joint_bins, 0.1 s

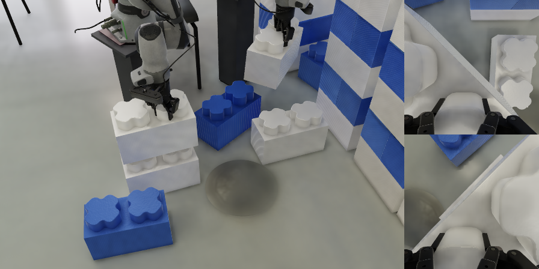R joints -31 49 6 -154 10 203 34, 271 -436 390, -1 1 -100, -95 -31 0, 55. L joints -25 34 -5 -151 -35 184 -58, 338 168 458, -1 1 -100, 90 -45 -1, 55. Camera 1220 -1088 1367, -54 48 -69, 69 72 -5

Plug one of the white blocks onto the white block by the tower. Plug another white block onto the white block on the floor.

128 128 128 128 129 128 127 45 118 134 135 142 139 120 133 43
